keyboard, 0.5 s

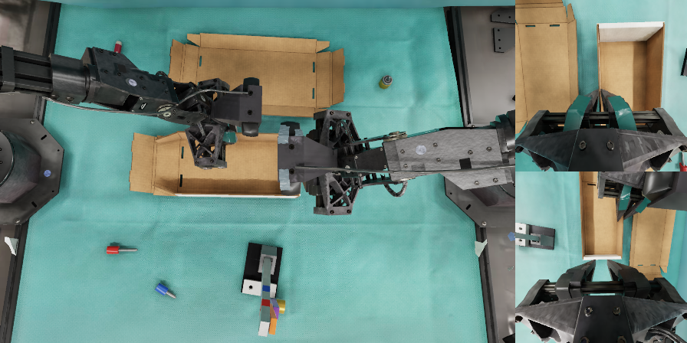R 92 577 126, -38 91 15, 0 -16 99, 25. L -31 647 200, 44 90 0, -2 0 -100, 2. Camera 684, 2 98 20, 100 -2 0

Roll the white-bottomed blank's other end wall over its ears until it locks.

R> r1 L> f3 x2
